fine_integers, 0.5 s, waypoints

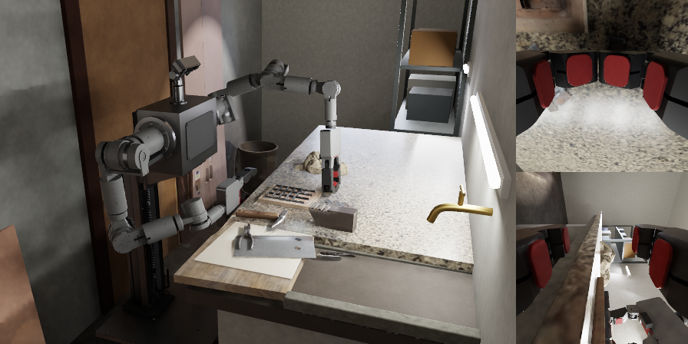R 234 194 11, 7 100 0, 1 0 100, 106. L 585 220 -5, 10 -16 -98, 11 98 -15, 0. Camera 936 -1679 798, -32 88 -34, 94 34 0
23365,19440,1075,923,21875,21884,10600,58509,21988,-501,1584,30143,-2385,0

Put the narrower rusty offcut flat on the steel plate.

23367,19433,1096,887,21813,21988,10583,58509,21988,-1101,1667,30090,-2396,0
